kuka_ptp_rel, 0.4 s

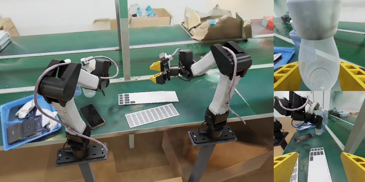R joints 12 91 37 34 -65 -18, 313 -74 180, 19 97 -13, 98 -19 0, 87. L joints -26 83 35 20 -53 -20, 374 266 168, 83 49 -27, 49 -87 -5, 60. Camera -497 141 754, 76 -12 -64, -16 -99 0

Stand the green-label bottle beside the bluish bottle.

R: GRIP(87.9)
L: PTP_REL {A1 1.07, A2 2.24, A3 -0.57, A4 3.42, A5 0.59, A6 0.60}
L: GRIP(49.2)
